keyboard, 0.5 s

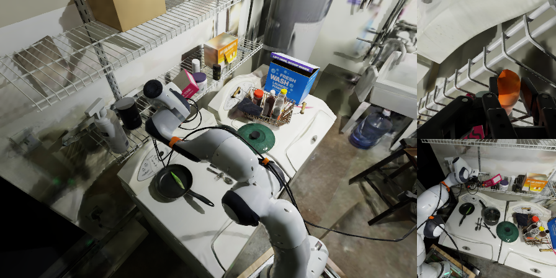R -193 736 763, -3 83 55, -100 -1 -3, 25. Camera 1056, 0 78 62, 100 0 0

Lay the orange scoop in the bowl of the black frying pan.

> a16 r41 s53 x25
